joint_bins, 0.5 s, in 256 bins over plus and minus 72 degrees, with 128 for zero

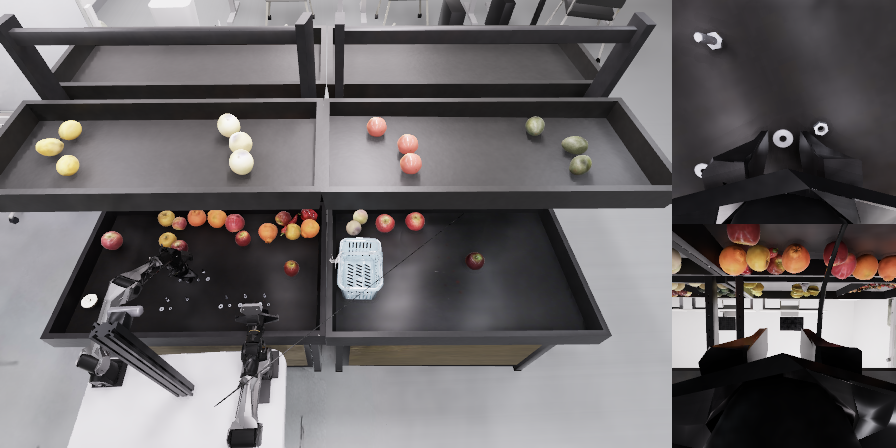R joints 0 12 -5 2 19 -2, 188 -295 274, 94 -1 -34, 1 100 -1, 29. L joints -22 152 -114 -1 60 1, 454 116 13, -2 -1 -100, 37 93 -2, 32. Camera -445 -565 1627, 60 -2 -80, -4 -100 0

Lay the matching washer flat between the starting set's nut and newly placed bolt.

128 128 128 128 128 128 88 128 128 127 128 129 128 41
